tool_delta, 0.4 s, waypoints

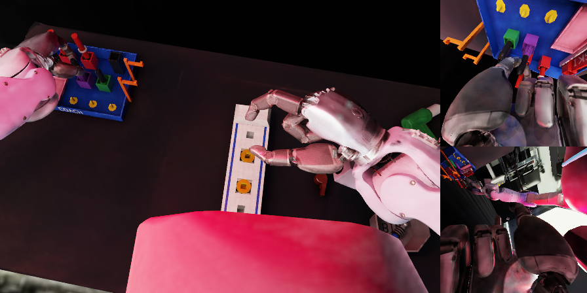R 51 478 193, -90 44 4, 12 34 -93, 35, tips -53 -66 200, -49 -110 200, -28 -75 101, -8 -76 93, 11 -84 84. L -320 708 450, 25 94 22, -66 0 75, 12, tips -44 85 192, -43 105 191, -28 79 96, -7 80 91, 13 87 82. Camera 790, 0 94 34, 100 0 0

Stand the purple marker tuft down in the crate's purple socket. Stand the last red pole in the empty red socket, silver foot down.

R500500500500500500503t500500500i500500500 L502500506500500501488r500500500
